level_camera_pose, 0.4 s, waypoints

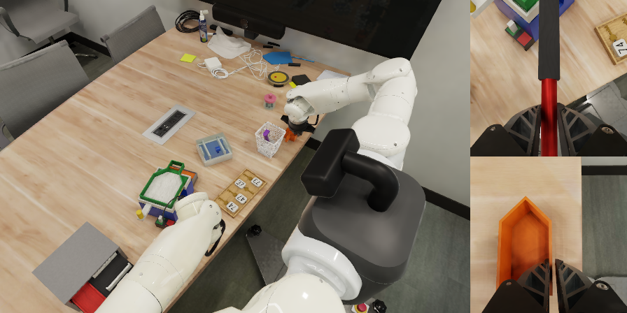R 274 926 867, 18 94 28, 84 0 -54, 3. L -108 801 342, -13 95 27, 92 1 40, 16. Camera 956, 1 78 63, 100 -1 0
R568731467518594528584500446003 L473700336487595527592501540016

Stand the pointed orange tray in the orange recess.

R568732467518594528584500446000 L471708331495595531599501515000
